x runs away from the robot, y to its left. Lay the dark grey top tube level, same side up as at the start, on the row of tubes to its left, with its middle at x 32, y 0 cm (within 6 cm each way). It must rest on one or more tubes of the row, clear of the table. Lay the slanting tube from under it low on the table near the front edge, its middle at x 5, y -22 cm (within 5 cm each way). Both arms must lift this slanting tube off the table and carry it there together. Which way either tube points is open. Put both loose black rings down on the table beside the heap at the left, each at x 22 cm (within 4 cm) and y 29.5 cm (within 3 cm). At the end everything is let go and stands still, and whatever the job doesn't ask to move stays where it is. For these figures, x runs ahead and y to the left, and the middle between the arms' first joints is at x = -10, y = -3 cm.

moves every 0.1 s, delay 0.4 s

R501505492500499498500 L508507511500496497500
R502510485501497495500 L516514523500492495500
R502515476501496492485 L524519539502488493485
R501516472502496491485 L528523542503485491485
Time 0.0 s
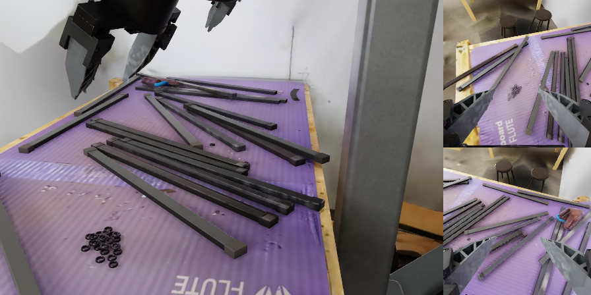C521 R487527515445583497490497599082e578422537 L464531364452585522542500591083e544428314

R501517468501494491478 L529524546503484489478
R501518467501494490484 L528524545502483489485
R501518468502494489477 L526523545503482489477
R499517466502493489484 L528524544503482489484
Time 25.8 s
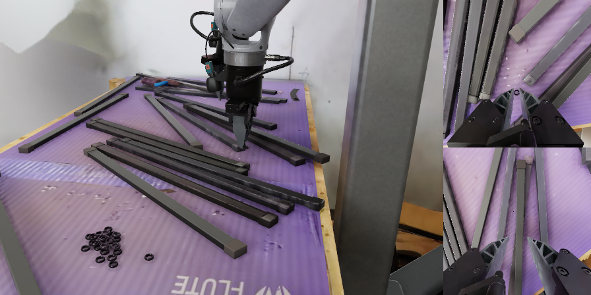C521 R499563483492599511579500561034e558453510 L508576440500600499534501594010e536463387

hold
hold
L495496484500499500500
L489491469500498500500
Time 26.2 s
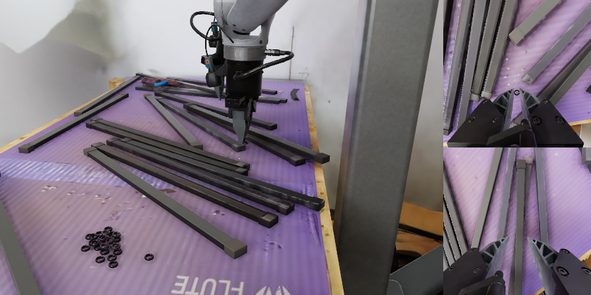C521 R499563483492599511579500561034e558453510 L508574440500600500534500594010e537463383

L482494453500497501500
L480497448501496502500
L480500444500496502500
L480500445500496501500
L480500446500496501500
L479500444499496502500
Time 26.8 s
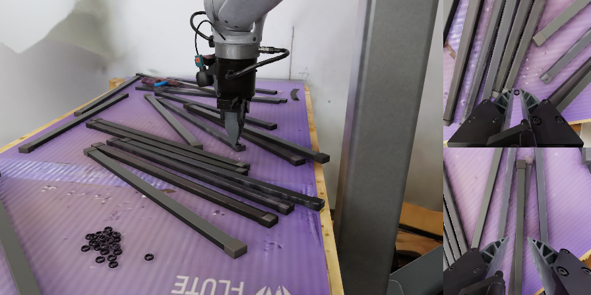C521 R499563483492599511579500561034e558453510 L503572427500600501531500595010e538464372

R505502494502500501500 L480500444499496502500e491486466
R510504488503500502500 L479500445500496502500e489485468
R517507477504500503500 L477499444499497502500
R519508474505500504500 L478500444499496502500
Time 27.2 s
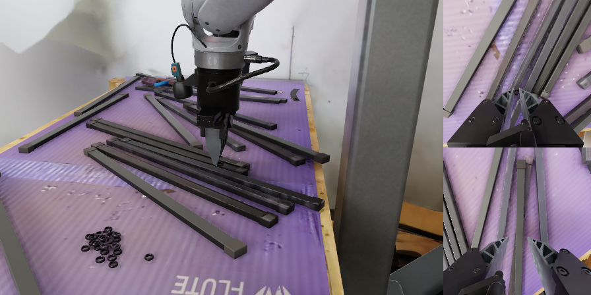C521 R499563483492599511579500561034e558453510 L496572408498600501526499597010e538462358

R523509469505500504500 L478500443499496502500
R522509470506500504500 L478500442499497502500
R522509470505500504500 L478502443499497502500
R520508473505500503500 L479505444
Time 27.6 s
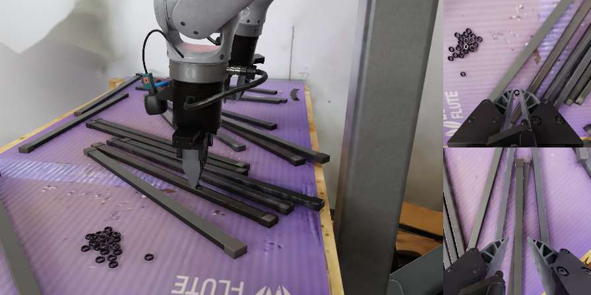C521 R503565480487597518580500560034e560455507 L487572384496600502520499598010e534455345

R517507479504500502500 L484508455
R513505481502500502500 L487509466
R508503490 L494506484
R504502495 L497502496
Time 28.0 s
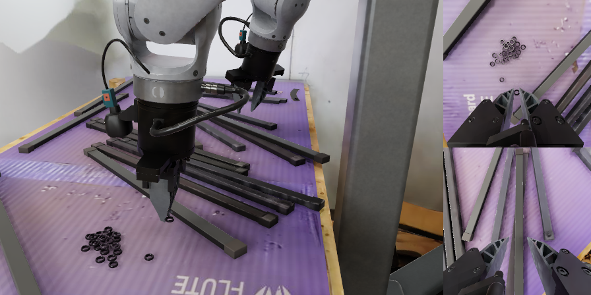C521 R510568470480594527580500559034e563459500 L479573362494600502516499599010e531451339

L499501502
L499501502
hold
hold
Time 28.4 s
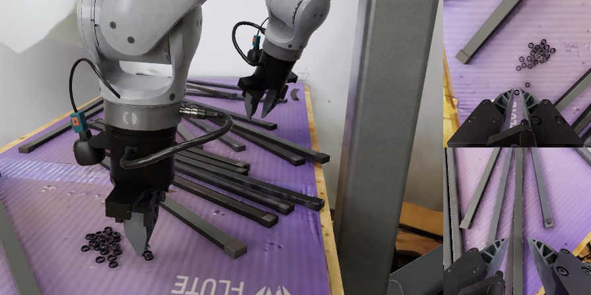C521 R515570465478593530580500559034e565461496 L475575350493600501515500599010e527450340

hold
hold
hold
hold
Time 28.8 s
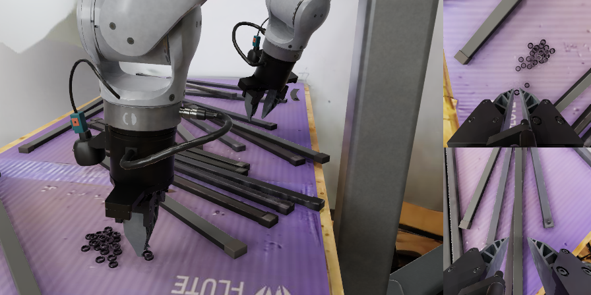C521 R515570465478593530580500559034e565461495 L475576351493600501515500599010e527450340

hold
R500506500 L500504500
R500512500 L500509500
R501514499 L500510501
R501514499 L500509501
R502511499 L500505500500499500514
R502508499 L500501500500499500514
R501504499500500499493 L500499500500500500509
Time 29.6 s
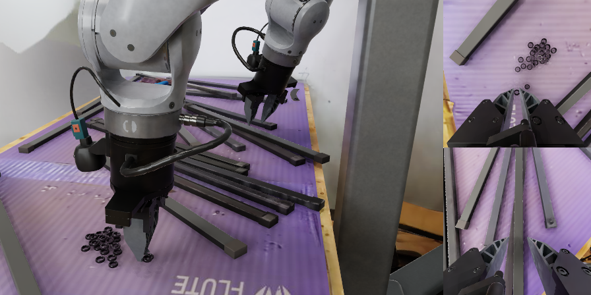C521 R514573465477593530580500560034e564462493 L475578351493600501515500599010e526451343

R501502499500500499493
R500500499500500500468 L502486501
R500500500500500500472 L504472503
R500499500500500500481 L508468510
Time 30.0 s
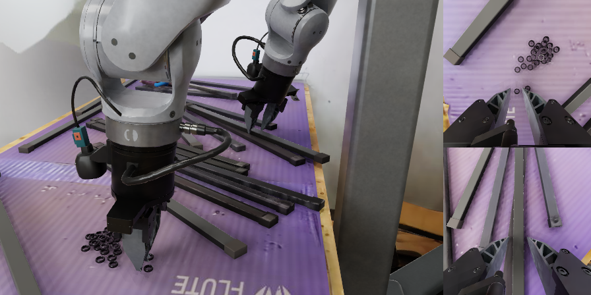C521 R515577464478593530580500560033e564463490 L475580351493600501515500599023e525452344

R500499500500500500481 L513471515
R500493500500500500481 L510484511
R500487501 L504495503
R499482501 L501499498
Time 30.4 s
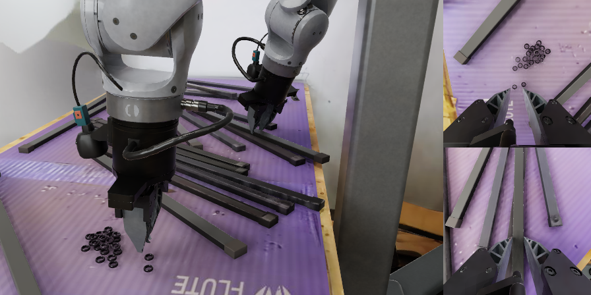C521 R515577464478593531580499560020e564463490 L476573353493600500515501599024e528449338

R499481502
R498488502
R499496503
R500499503
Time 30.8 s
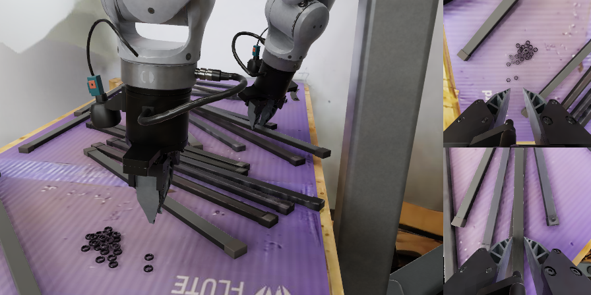C521 R515573464479593530580499559020e564463492 L479567356493600501515500599024e532447332

hold
hold
hold
R488500493
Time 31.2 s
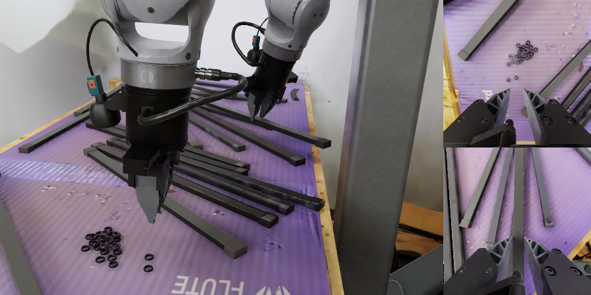C521 R515570464478593530580499560020e564462495 L479567356493600501515500599024e532447332

R477500484
R469498475499492501490
R468498474499485501490
R470498479500483501490
R472498480500483501490
R473498481499483501490
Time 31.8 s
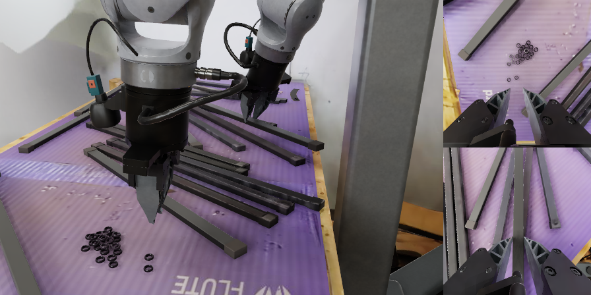C521 R510570461478593530579499562020e561462492 L479567356493600501515500599024e532447332

R474498481499483500490
R474498483500483500490
R474498482500483501490
R474498481500483501490
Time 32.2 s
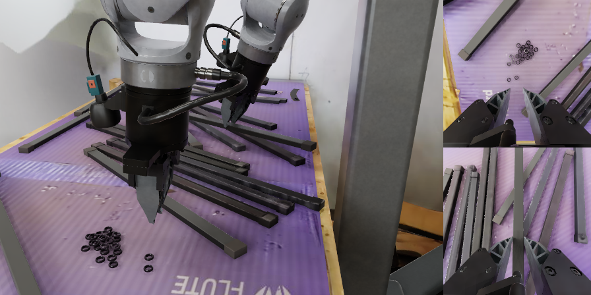C521 R499569452471593523561499579020e554462488 L479567356493600501515500599024e532447332

R473498481500482501490
R471499479500483501490 Le495497498
R469500479500483501490 Le495496498
R473507480500489501490
